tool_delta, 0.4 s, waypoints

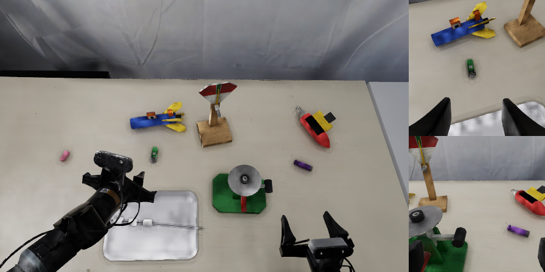R 274 737 184, -11 25 96, 99 2 11, 98. L -143 708 281, 19 68 71, 96 1 -26, 42. Camera 926, 4 88 48, 100 -4 0

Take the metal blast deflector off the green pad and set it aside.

L516655553475478525499
